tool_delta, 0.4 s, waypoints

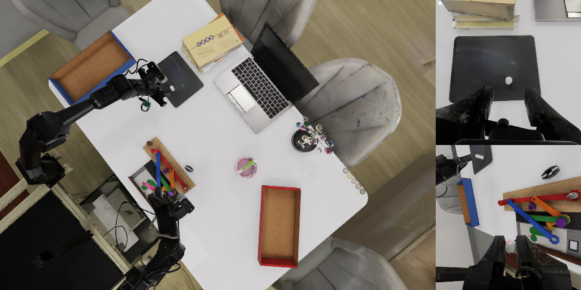R -196 890 -89, -32 68 66, 35 74 -58, 12. L -212 981 312, 43 86 28, 55 0 -83, 40. Camera 1063, 0 100 9, 100 0 0

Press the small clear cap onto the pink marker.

R521501498514497549488 L496503507501499499501
